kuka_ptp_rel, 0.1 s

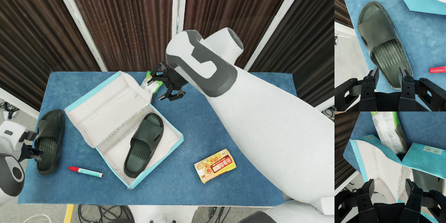R joints 12 28 5 -102 49 124 -24, 599 68 195, -12 65 -75, -60 -65 -47, 55. L joints 45 -5 -12 -162 -6 171 9, 355 489 127, 21 14 -97, -26 -95 -19, 36. Camera 256 -8 868, 36 4 -93, 9 -100 -1

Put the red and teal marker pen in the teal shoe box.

R: GRIP(55.5)
L: PTP_REL {A1 -1.10, A2 -0.20, A3 1.18, A4 0.22, A5 -0.54, A6 -2.84, A7 11.06}
L: GRIP(35.9)
